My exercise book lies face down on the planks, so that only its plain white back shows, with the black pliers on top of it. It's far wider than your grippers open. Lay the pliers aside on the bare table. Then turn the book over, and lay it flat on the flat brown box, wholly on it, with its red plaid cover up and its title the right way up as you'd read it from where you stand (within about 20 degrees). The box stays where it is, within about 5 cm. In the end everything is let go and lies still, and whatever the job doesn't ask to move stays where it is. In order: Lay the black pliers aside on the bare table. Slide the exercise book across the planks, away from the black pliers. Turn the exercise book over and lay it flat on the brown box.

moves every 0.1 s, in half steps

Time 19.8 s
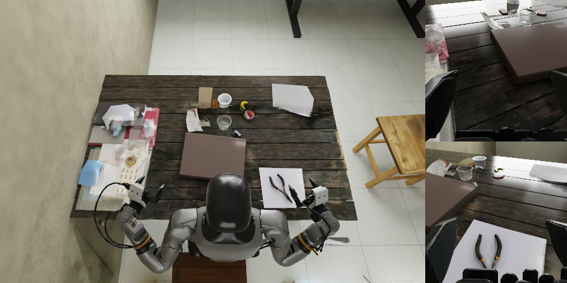C562 R585732328472523593596499529082e564740262 L447735329541528587591495459082e455737259

R498518500488498495494
R496536500473496489494
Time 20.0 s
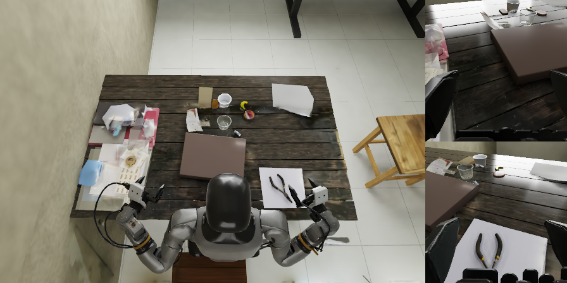C562 R585734328471526592595499530078e565739261 L447735329541528587591495459082e455737259

R494548500463494484491
R492548502461494482494e533464468
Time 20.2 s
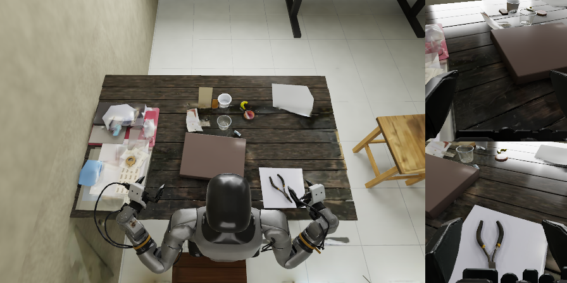C562 R585738328471538588595498532073e567737259 L447735329541528587591495459082e455737259

R492550500461494482490e535460470
R488550501463492484493
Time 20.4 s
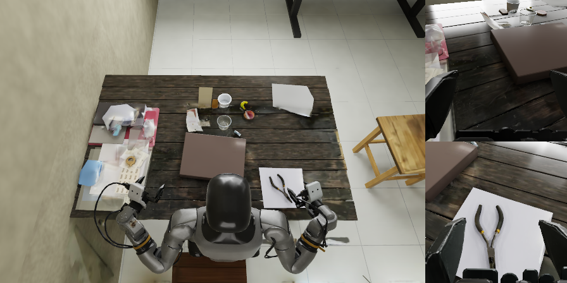C562 R584743327472550582594497534067e570734257 L447735329541528587591495459082e455737259

R486548505465492484490
R492550500463494482494
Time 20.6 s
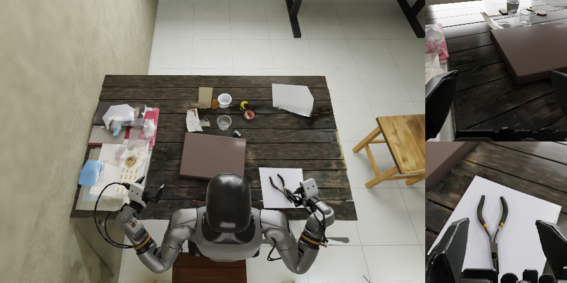C562 R583747328472560575593496537061e573732257 L447735329541528587591495459082e455737259

R494550498461494482491
R496550496461496482494
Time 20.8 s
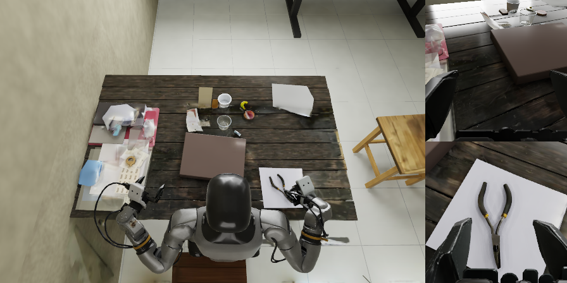C562 R582751327473567569592496539057e576730258 L447735329541528587591495459082e455737259

R500532498473498487500
R500530498477498489493
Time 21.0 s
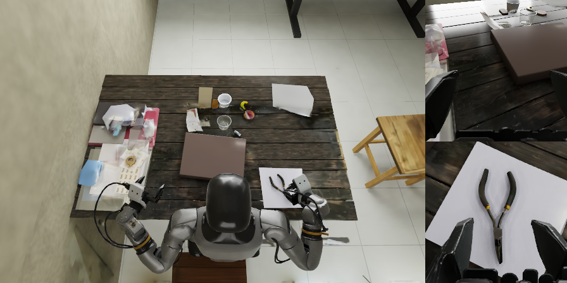C562 R582755327476576560591497541053e579728260 L447735329541528587591495459082e455737259

R500528500479498489493
R502528500477498487500
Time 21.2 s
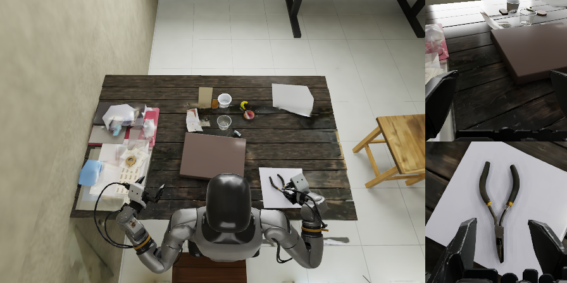C562 R581758327477580555590497543048e581727261 L447735329541528587591495459082e455737259

R504520498486500491500
R504516498488500493494
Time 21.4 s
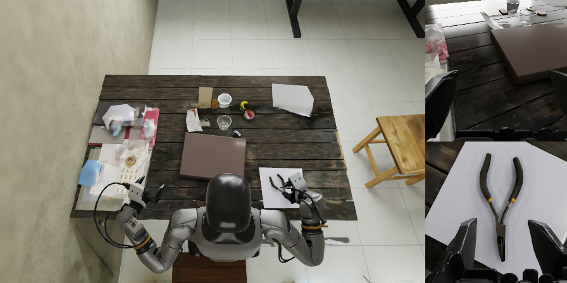C562 R581760326478583551590497543047e582726263 L447735329541528587591495459082e455737259

R504514500490500492494
R506512502488500493500
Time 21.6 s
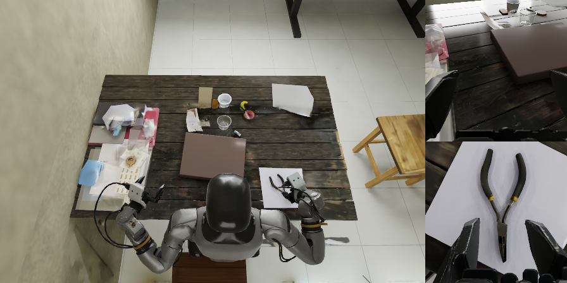C562 R581761326479585548590497544042e583726264 L447735329541528587591495459082e455737259

R506512500490500492500
R506510502492500492500
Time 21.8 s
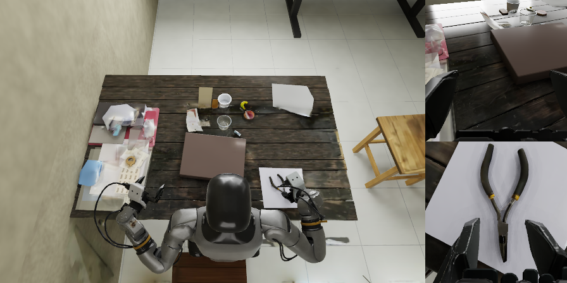C562 R581762326480587545589498545042e584725265 L447735329541528587591495459082e455737259

R506510502492500492500
R508510502492500492500
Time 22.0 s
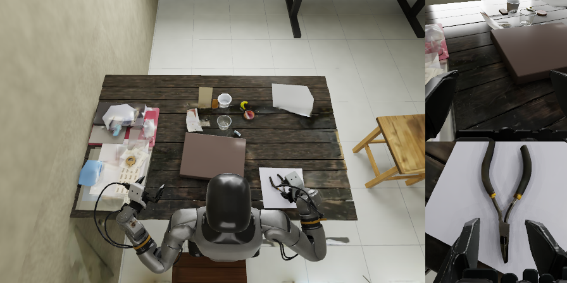C562 R580763326481589542589498545042e585725266 L447735329541528587591495459082e455737259

R508506502494502492500
R508502502498502494500
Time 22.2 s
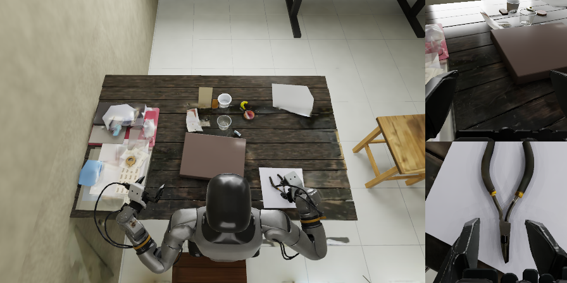C562 R580764325482590540589498545042e585725267 L447735329541528587591495459082e455737259

R508498504
R508496504
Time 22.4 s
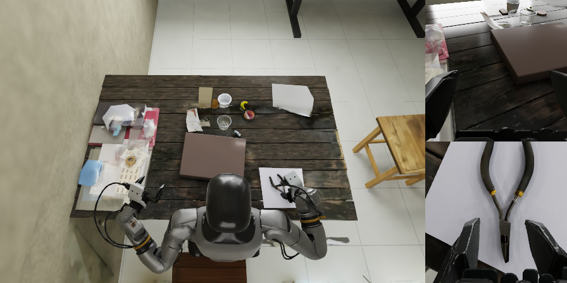C562 R581764325482590540589498545042e585725267 L447735329541528587591495459082e455737259

R508494504
R508494506
R508494506
R508494506
R508494506
R508494504
R506494506
R506496504
R506496504
R506496504
R504496504
R504496504
R506496504
R504496504
R504496504
R504496504
R504496504
R504496504
R504496504
R504496502
R504496502
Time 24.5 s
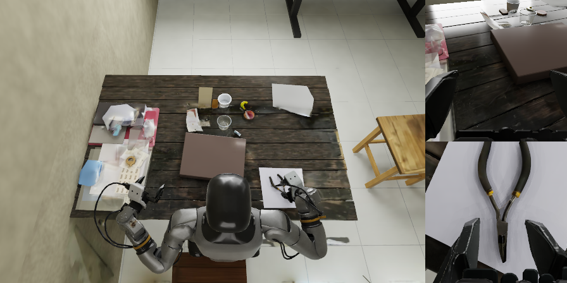C562 R581764326483590540589497545042e585725267 L447735329541528587591495459082e455737259

R502498502
hold
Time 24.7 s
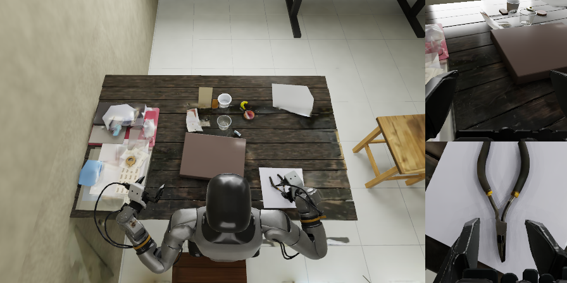C562 R581764326484590540589496545042e585725267 L447735329541528587591495459082e455737259

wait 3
R500510500500500500492
R500520500500502500492
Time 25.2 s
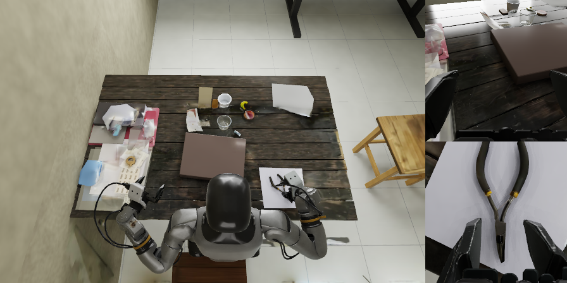C562 R581764326484590541589496545037e585725267 L447735329541528587591495459082e455737259

R498524500500502502495
R500524498
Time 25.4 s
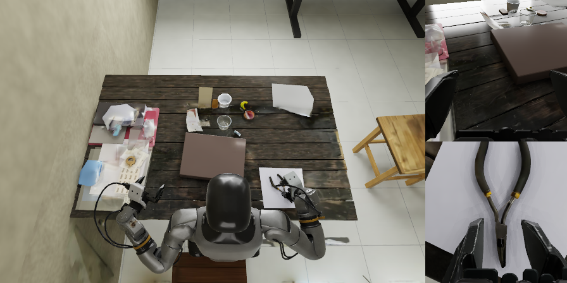C562 R581766326484590541590496544035e584726267 L447735329541528587591495459082e455737259

R500520498
R500516498
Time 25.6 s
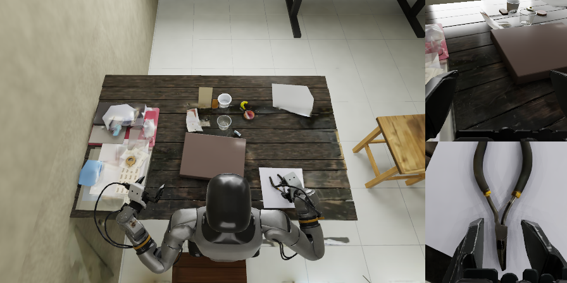C562 R581767326484590541590496544035e584727267 L447735329541528587591495459082e455737259

R498514498
R498514498
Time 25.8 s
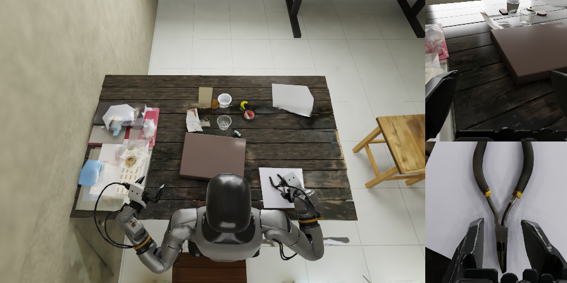C562 R581768326484590541590496544035e584727267 L447735329541528587591495459082e455737259

R498516498
R500514498
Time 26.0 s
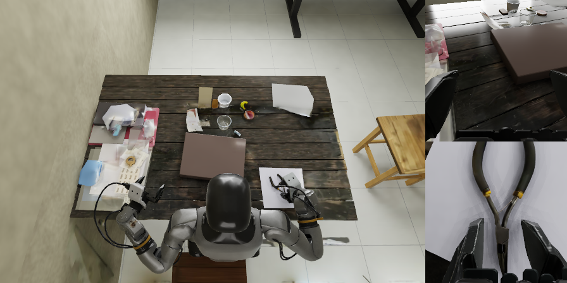C562 R581770326484590541590496544035e583727267 L447735329541528587591495459082e455737259

R500508498498500500465
R500506496498502500465
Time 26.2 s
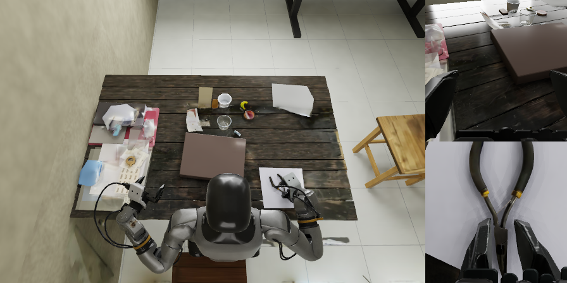C562 R582770327485590541590495544018e583728267 L447735329541528587591495459082e455737259

R496504494498502502479
R498504494498502502486
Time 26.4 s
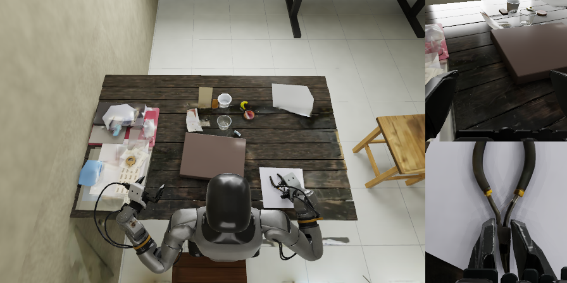C562 R581770327485590541590495544014e583728267 L447735329541528587591495459082e455737259

R498504496498500502486
R498504496498500502486
R498504494
R498504496
R498504496
R498504496
R498504496
R498504496
R498504496
R498504496
R498476504
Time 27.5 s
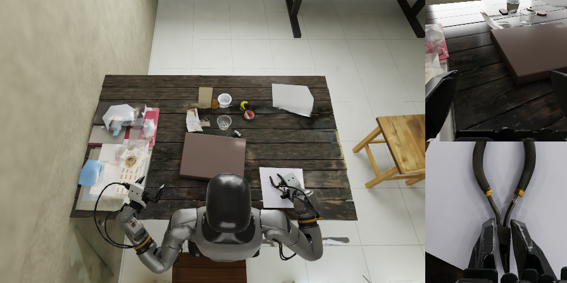C562 R581770327485590541590495544014e583727267 L447735329541528587591495459082e455737259

R499450514
R494450542500494500490
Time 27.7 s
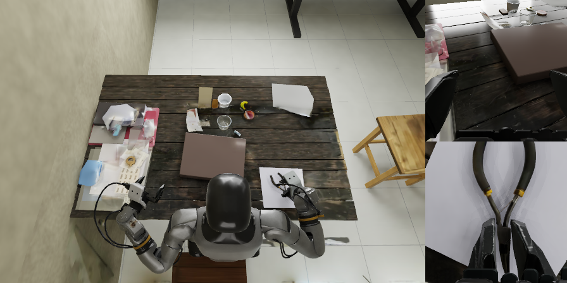C562 R581766328485590540590496544014e585726270 L447735329541528587591495459082e455737259

R491468568502488500490
R489490565500488502490
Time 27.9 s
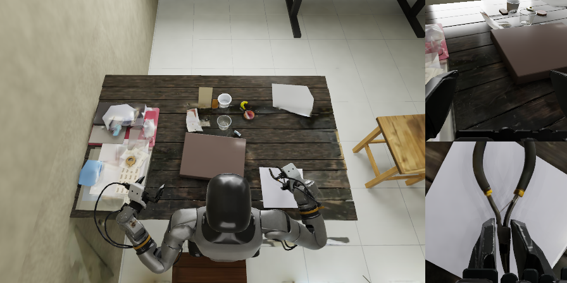C562 R580763335483590541588495547014e587725277 L447735329541528587591495459082e455737259

R491504560496488502490
R491506568498486500490
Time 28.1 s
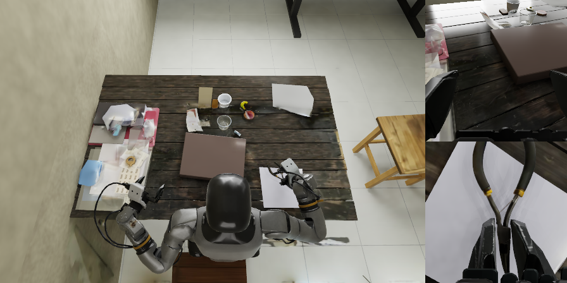C562 R579763341481590540586496550014e588725282 L447735329541528587591495459082e455737259

R492504578498484500490
R492508578498484500490
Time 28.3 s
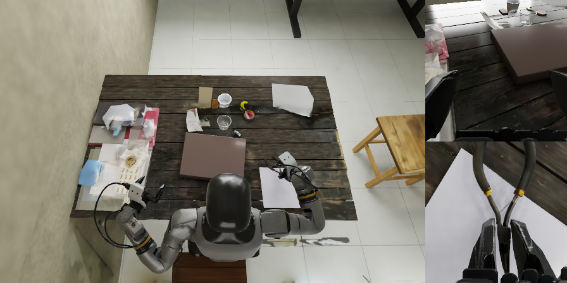C562 R578764348479590539584496554014e588724289 L447735329541528587591495459082e455737259

R494508578498484500490
R494508578500484498490
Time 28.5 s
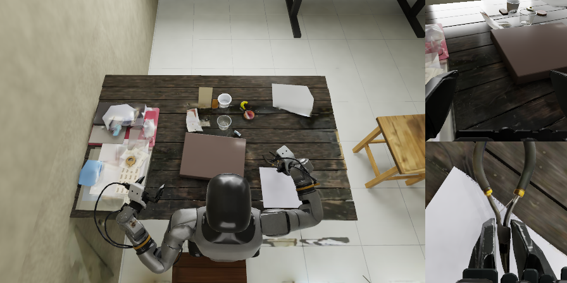C562 R577764355477590537581497558014e587723296 L447735329541528587591495459082e455737259

R494506580500484498490
R494506578500486498490
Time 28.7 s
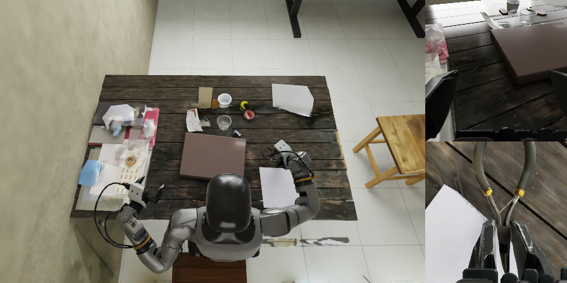C562 R576765362475590536578497562014e584722302 L447735329541528587591495459082e455737259

R495504570500488498490
R498502554500490498490
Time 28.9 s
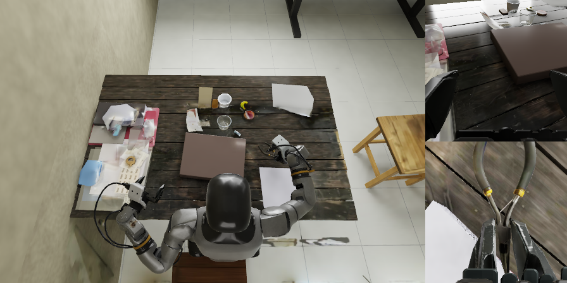C562 R575766367474590534576497564014e582721308 L447735329541528587591495459082e455737259

R500510538502492498490
R501516528504494500490
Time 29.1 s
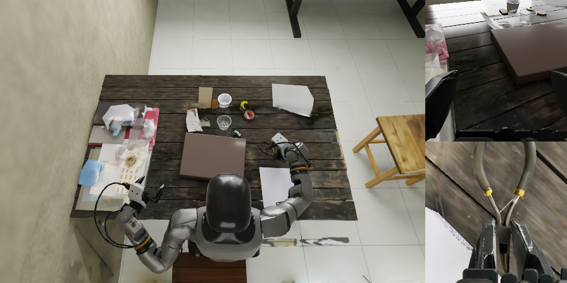C562 R575768369474591532575498566014e580720310 L447735329541528587591495459082e455737259

R497514524506494500490
R499506526506496500490
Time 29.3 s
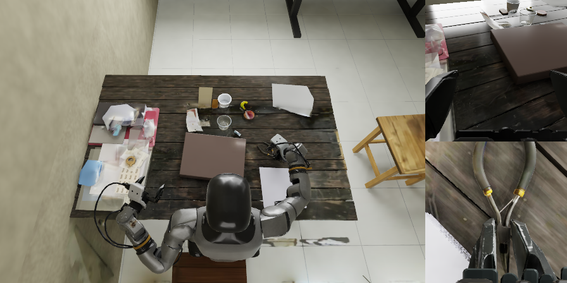C562 R575771370473591532575499566014e579721311 L447735329541528587591495459082e455737259

R497500524506496498490
R497498522506496500490
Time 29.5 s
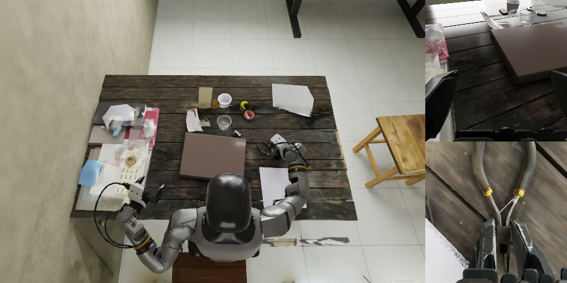C562 R575772371473591532574499567014e578721312 L447735329541528587591495459082e455737259

R497496520506496500490
R497496520506498500490
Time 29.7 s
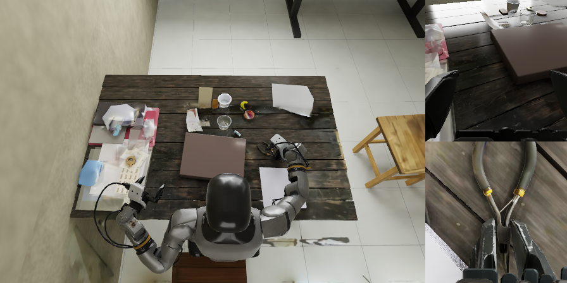C562 R576773371473591532574499567014e577721313 L447735329541528587591495459082e455737259

R497496518506498498490
R495498518506498498490
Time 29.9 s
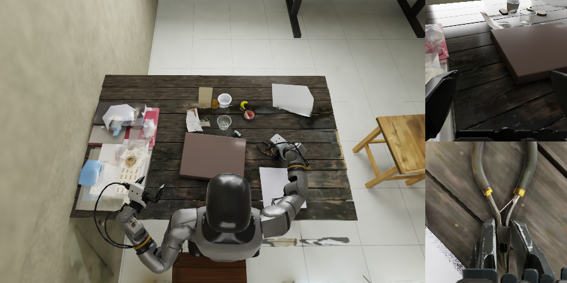C562 R576774371473591531574499567014e577721313 L447735329541528587591495459082e455737259

R495496518508496498490
R495494518508498498519
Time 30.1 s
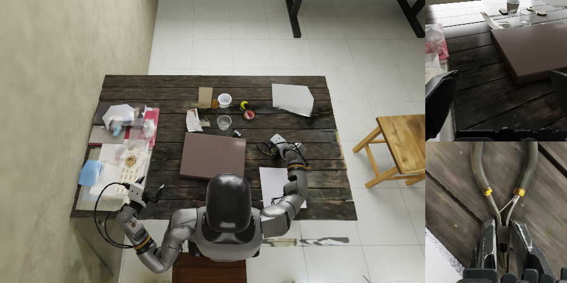C562 R576774372473591532574499567015e577721314 L447735329541528587591495459082e455737259

R495494518508498498519
R495494514506498500515
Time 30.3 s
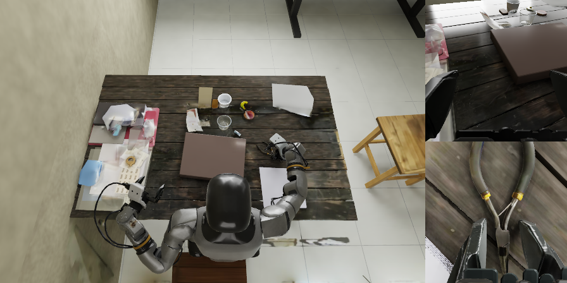C562 R575774373473590533574497568031e576721314 L447735329541529587591495459082e455737259

R496494508
R496492508
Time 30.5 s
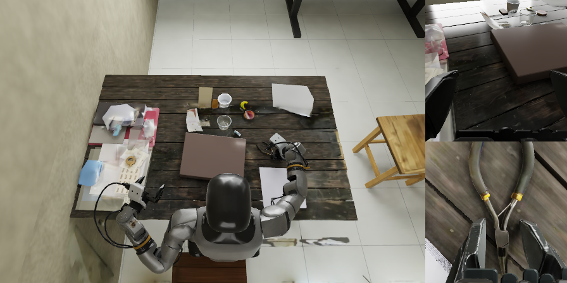C562 R575774373473590533573497568031e576721314 L447735329541529587591495459082e455737259

R496492508
R496492508
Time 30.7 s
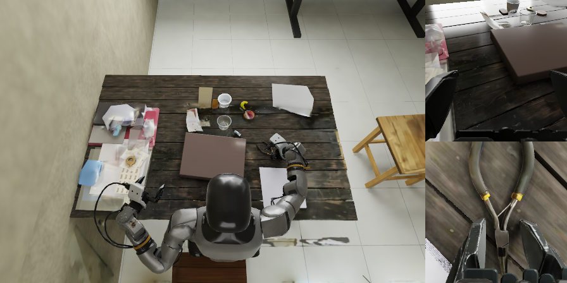C562 R575774373473590533573497568031e576721314 L447735329541529587591495459082e455737259

R496494508
R496492508
